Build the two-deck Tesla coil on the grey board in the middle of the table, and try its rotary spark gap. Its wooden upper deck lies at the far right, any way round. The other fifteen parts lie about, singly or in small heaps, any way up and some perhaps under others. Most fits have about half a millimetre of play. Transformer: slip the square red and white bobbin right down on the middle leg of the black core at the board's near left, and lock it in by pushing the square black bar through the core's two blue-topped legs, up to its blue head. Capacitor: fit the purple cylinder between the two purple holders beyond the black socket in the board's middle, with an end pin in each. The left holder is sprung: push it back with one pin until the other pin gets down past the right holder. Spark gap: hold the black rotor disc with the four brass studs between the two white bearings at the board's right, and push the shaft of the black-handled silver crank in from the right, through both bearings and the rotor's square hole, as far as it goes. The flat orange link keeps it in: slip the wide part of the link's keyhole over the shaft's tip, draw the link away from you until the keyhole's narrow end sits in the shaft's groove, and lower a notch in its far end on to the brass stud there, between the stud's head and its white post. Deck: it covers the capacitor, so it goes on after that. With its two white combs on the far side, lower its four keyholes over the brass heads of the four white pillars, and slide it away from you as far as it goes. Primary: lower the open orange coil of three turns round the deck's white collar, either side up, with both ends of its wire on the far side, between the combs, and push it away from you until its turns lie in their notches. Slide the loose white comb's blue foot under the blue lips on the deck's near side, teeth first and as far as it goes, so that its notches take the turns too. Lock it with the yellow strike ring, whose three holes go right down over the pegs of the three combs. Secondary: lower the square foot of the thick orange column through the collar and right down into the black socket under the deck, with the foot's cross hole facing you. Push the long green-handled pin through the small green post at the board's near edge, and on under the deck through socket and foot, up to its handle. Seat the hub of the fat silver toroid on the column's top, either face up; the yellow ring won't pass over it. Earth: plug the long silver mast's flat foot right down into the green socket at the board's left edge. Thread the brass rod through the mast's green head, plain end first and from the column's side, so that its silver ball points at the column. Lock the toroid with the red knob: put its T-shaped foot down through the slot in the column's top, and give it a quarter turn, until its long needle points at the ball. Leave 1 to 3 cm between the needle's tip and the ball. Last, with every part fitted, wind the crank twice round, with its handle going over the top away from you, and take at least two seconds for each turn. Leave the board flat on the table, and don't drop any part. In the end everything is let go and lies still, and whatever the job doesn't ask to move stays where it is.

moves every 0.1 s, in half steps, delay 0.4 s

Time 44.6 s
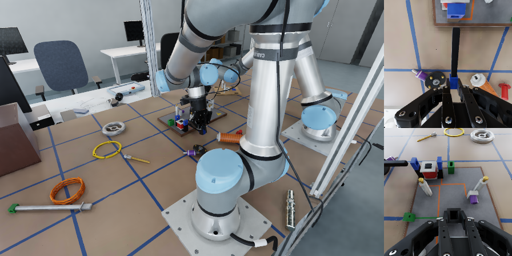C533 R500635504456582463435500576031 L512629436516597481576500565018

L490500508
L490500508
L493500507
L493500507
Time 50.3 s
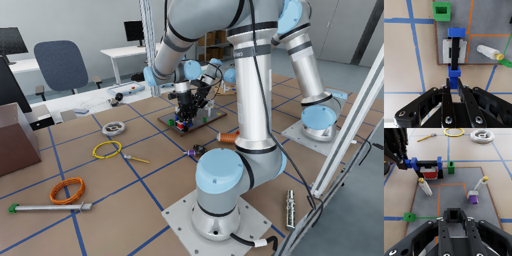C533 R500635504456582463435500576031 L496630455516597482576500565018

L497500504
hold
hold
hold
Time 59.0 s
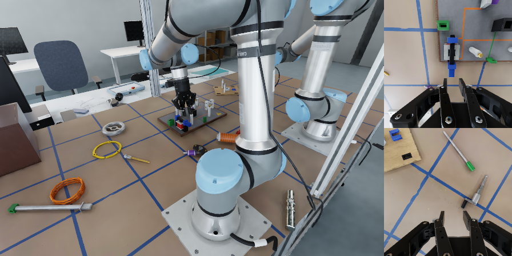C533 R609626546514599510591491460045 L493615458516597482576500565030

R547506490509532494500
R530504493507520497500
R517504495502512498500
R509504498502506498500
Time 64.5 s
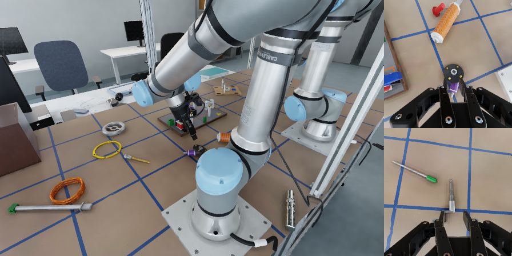C533 R624627544525596512569490429045 L502625422537593500529489405030

L503510496
L503508496
L503508496500502500500
L502508498
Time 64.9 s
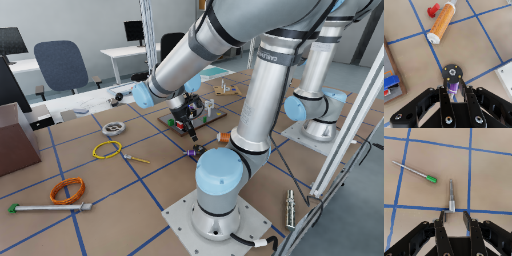C533 R624627544525596512569490429045 L503626422538593500525490404030

L502508498
L502510498500504500500
L504510499
L505510497
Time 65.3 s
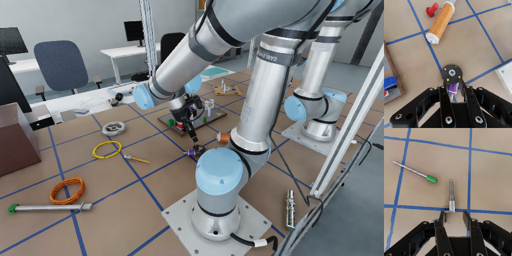C533 R624627544525596512569490429045 L503627421538593500524490404030

L505510497
L503508496
L502506498
L500504498
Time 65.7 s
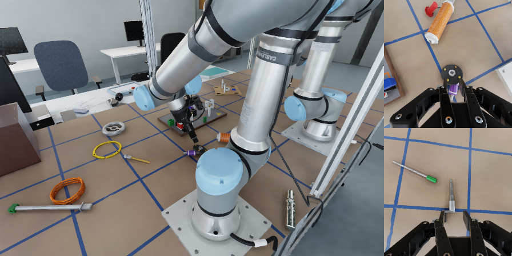C533 R624627544525596512569490429045 L504628421538593500523490403030

hold
hold
hold
L500500500500500498540
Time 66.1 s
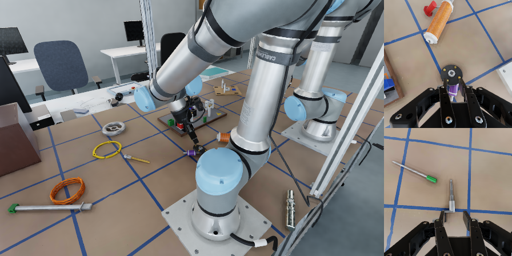C533 R624627544525596512569490429045 L504629421538593499523490403030

L500500500500500498540
L500500500500500498540
L500500500500500500540
L500500502500500500540
L500500502500500500528
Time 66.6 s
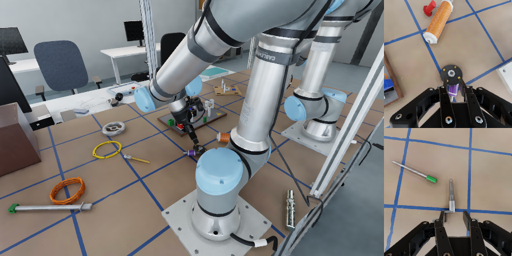C533 R624627544525596512569490429045 L504629421538593499522490403030

L500500502500500500515
L500498502500500500515
L500498500500500500508
hold
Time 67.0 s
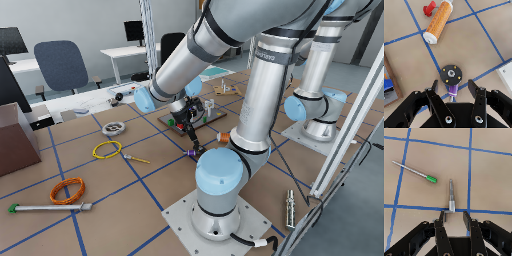C533 R624627544525596512569490429045 L504629421538592499522490403070

hold
hold
hold
hold
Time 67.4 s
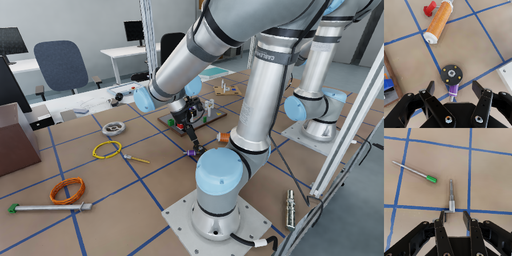C533 R624627544525596512569490429045 L504629421538592499522490403086

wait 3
L504512501
L510524502
L512532502
L516538501
L516538501
L516536501
L514534501
L512530500500502498500
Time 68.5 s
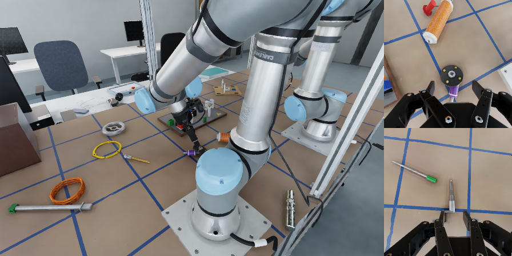C533 R624627544525596512569490429045 L505631421538592499522490403085

L512528500
L510526500
L508520499
L508518499
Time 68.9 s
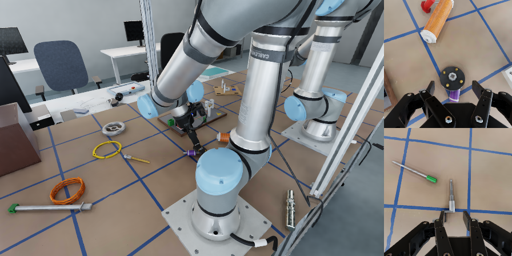C533 R624627544525596512569490429045 L507635421538592499522490403085

L508516499
L508516499
L508516499
L506514499
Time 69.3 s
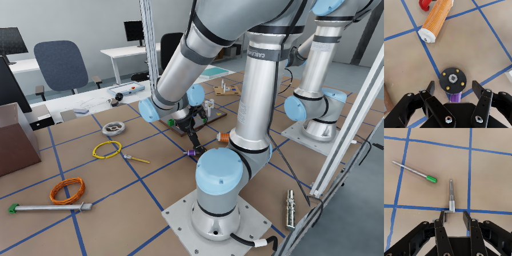C533 R624627544525596512569490429045 L508638421539592499522490403085

L506514499
L506512499
L506512501
L506510501
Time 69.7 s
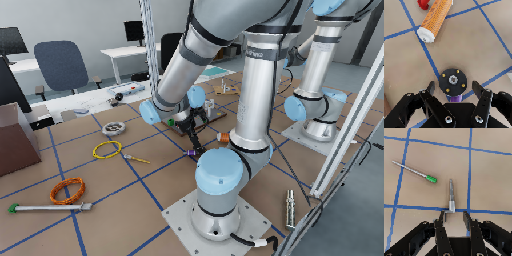C533 R624627544525596512569490429045 L508640421539592499521490403085

L504510501
L504510501
L504510499
L504510499
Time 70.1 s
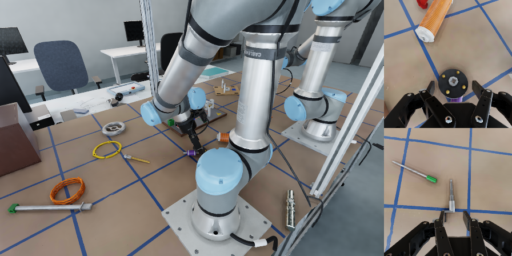C533 R624627544525596512569490429045 L509641421539592499521490403085

L504508499
L504508499
L504508501
L504510501
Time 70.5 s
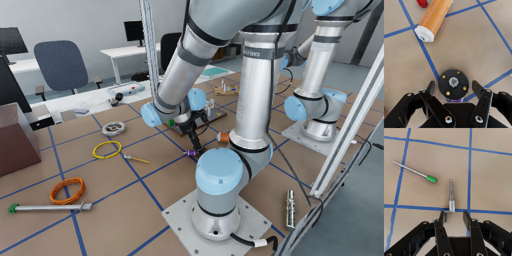C533 R624627544525596512569490429045 L509642421539592499521490403085

L504510501
L504508501
L504506501
L502504500
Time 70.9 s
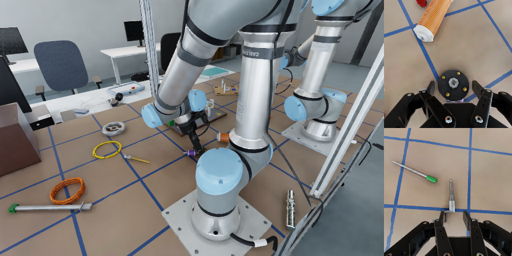C533 R624627544525596512569490429045 L510643421539592499521490403085

hold
hold
hold
hold
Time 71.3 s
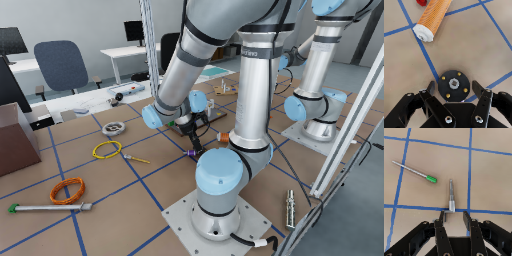C533 R624627544525596512569490429045 L510644421539592499521490403085

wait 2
L500500500500500500460
L500500500500500500460
L500500500500500500460
hold
L500500500500500500460
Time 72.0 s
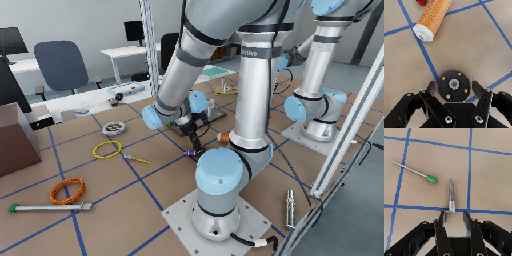C533 R624627544525596512569490429045 L510644421539592499521490403085

L500500498500500500460
L500500498500500500460
L500500498500500500460
hold
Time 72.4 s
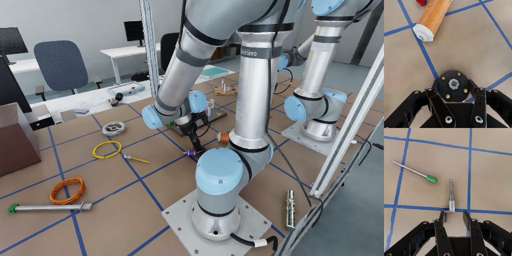C533 R624627544525596512569490429045 L510644421539592499521490403070

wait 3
L500488500
L500476500
L500464500
L498466502
L498462502
L498458502
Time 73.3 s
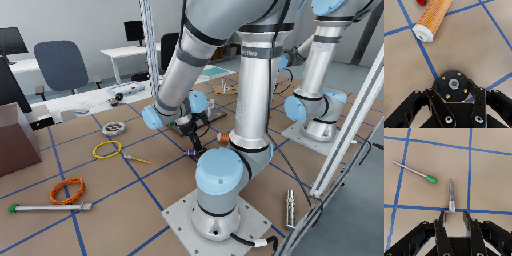C533 R624627544525596512569490429045 L510644421539592499521490403070

L498454502
L498452502
L498450502
L498454500
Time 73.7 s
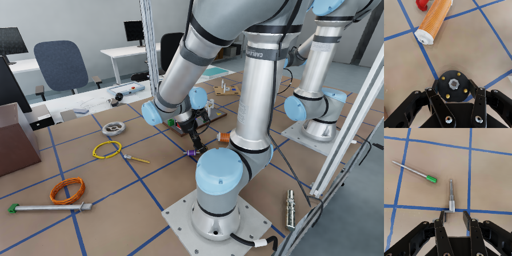C533 R624627544525596512569490429045 L510639421539592499521490403070

L498452500
L500452500
L500450502
L498450502
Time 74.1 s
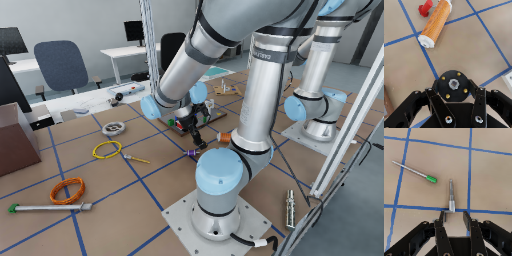C533 R624627544525596512569490429045 L510634421539592499521490403070

L498448502
L500448502
L500460500
L500460500
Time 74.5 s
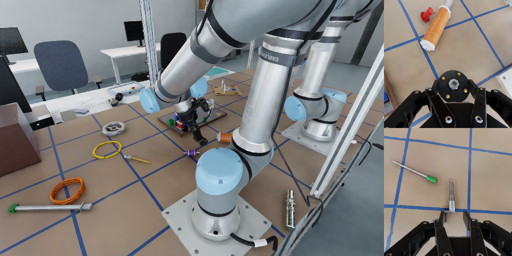C533 R624627544525596512569490429045 L510628421539592499521490403070

L500458500
L498454502
L498452502
L498450502
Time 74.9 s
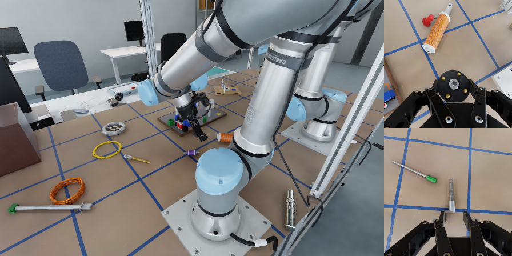C533 R624627544525596512569490429045 L510623421539592499521490403070

L500460500
L500470500
L500482500
L500490500
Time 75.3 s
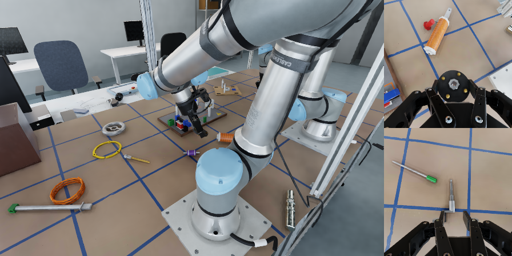C533 R624627544525596512569490429045 L510618421539592499521490403070

L500494502
L498496502
hold
hold
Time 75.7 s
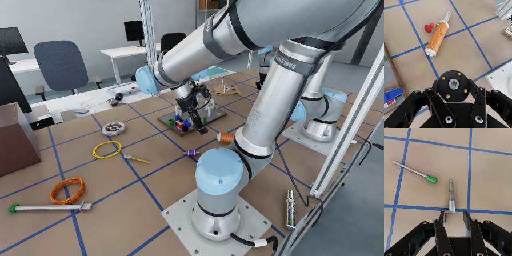C533 R624627544525596512569490429045 L510614421539592499521490403070

hold
hold
hold
L500500502
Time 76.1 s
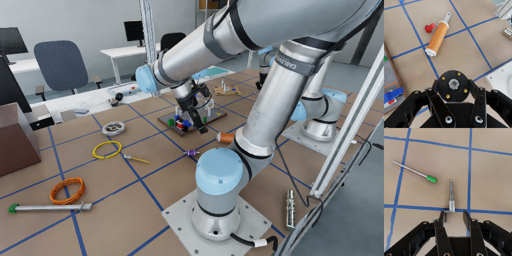C533 R624627544525596512569490429045 L510614421539592499521490403070

L498500510504506501490
L494498519508512501490
L492496535514520501490
L489494551520528502490
L485492569526538503490
L485492585532546504490
L484490599538554505490
L483490613544562506490
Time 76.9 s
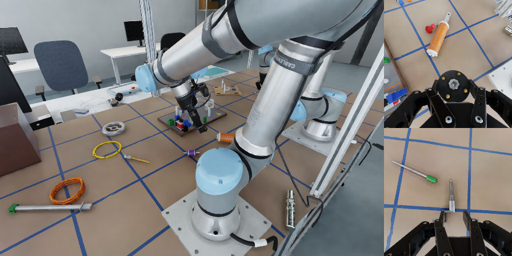C533 R624627544525596512569490429045 L509613424539592501516494401070

L483490625548570507490
L485488638552576507490
L489490646555580510490
L494490655559584511490
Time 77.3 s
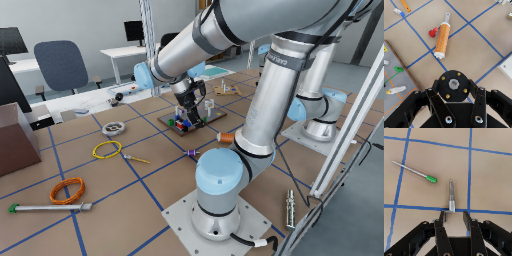C533 R624627544525596512569490429045 L507612434538592506496508400070

L499492662561588513490
L504492667562592515490
L511494671566594518490
L517496672567596520490
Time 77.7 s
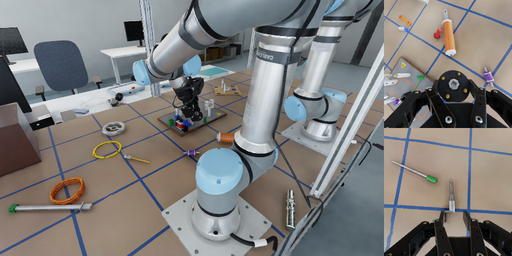C533 R624627544525596512569490429045 L505611451538592514465528411070

L525498673567596520490
L532500671569596523490
L538502668569596525490
L545506663569594525490
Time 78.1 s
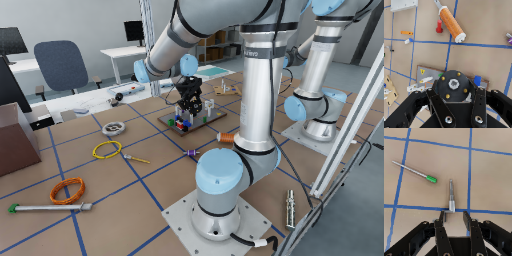C533 R624627544525596512569490429045 L505610471539589524433545441070

L551508656568592527490
L557510647566588526490
L560512639566584526490
L562512627562578526490
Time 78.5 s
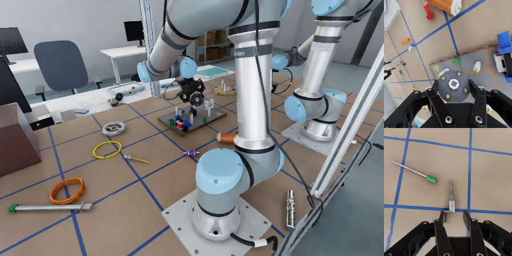C533 R624627544525596512569490429045 L509610491542585533414548486070

L564514617560574525490
L564514605557568525490
L562514595553562522490
L558514582547556521490
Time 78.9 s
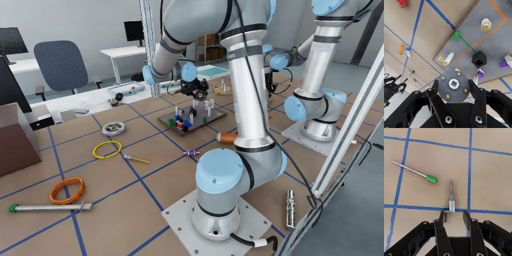C533 R624627544525596512569490429045 L515611509546579539412536530070

L552514571541548518490
L544512557536540515490
L537510543528532511490
L527508531521522508490
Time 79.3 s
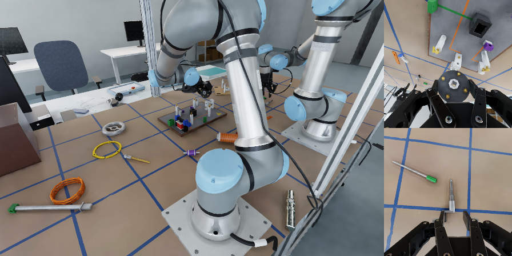C533 R624627544525596512569490429045 L522612521550574544422517560070

L519506520513514506490
L512504510508508503490
L507504505
L506502503
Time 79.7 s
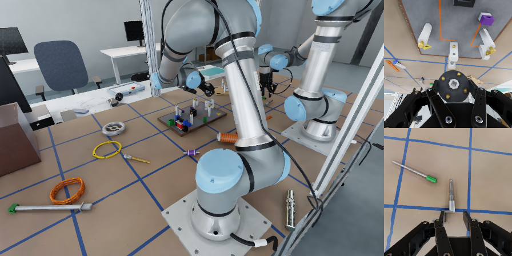C533 R624627544525596512569490429045 L527613528553571546432503573070

L504502501
hold
hold
hold
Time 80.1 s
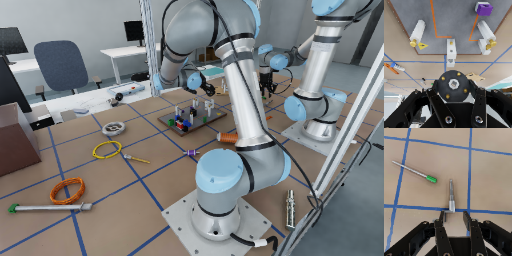C533 R624627544525596512569490429045 L528614529553570547435499576070

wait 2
L500512498
L500524498
L500526498
L500530498
L500530498
L500526498
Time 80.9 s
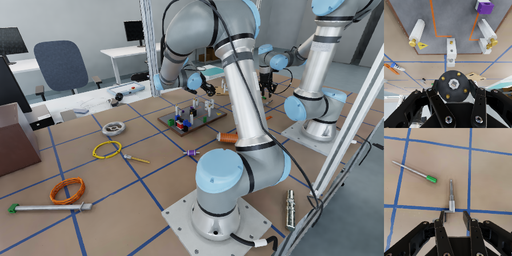C533 R624627544525596512569490429045 L529614529554570547435499576070

L500522498
L500520500
L500518500
L500520500
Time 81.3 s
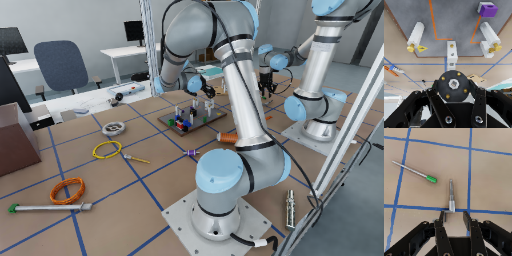C533 R624627544525596512569490429045 L529618529554570547435499576070

L500524500
L500528500
L500530498
L500524498
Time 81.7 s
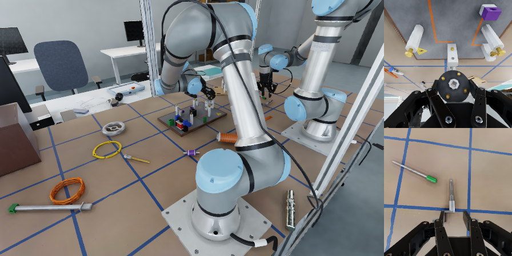C533 R624627544525596512569490429045 L529620529554570547435499576070

L500524498
L500522500
L498520500
L498518500
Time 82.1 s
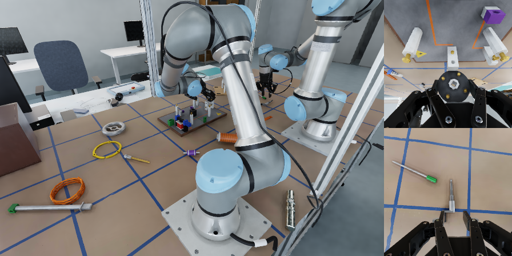C533 R624627544525596512569490429045 L529623529554570547435499576070

L498514500
L498512500
L498512500
L498512500
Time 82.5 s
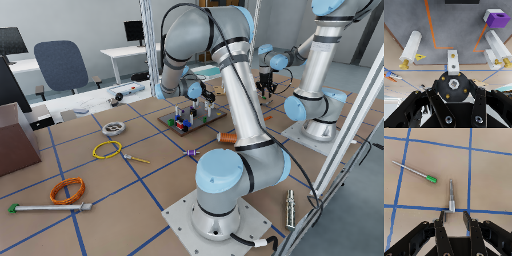C533 R624627544525596512569490429045 L529626529554570547435499576070

L500512500
L500512500
L500512500
L500512498
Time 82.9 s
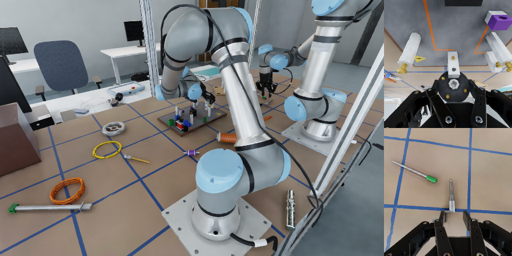C533 R624627544525596512569490429045 L529627529554570547435499576070

L500512498
L500512498
L498510500
L498510500
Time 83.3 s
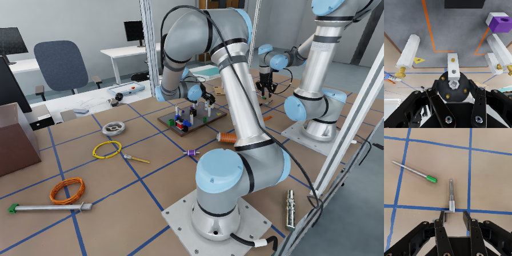C533 R624627544525596512569490429045 L529628529554570547435499576070

L498510500
L498510500
L498508500
L498508500
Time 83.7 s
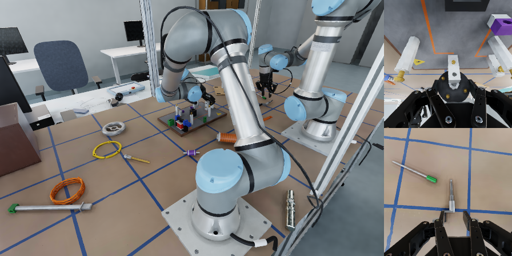C533 R624627544525596512569490429045 L529630529554570547435499576070

L498508500
L498508500
L498510500
L498510500
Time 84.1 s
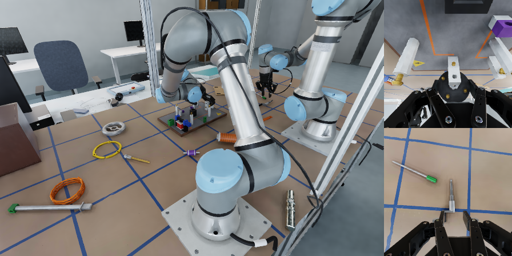C533 R624627544525596512569490429045 L529631529554570547435499576070

L500508500
L500506500
L500504498
L498504498
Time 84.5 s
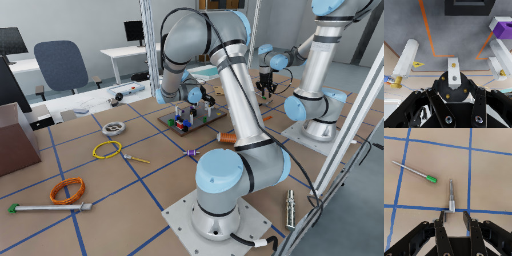C533 R624627544525596512569490429045 L529632529554570547435499576070

L498502498
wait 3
R505508505495500505492
R510516510490500510492
R516524515485502516492
R516524515485502514490
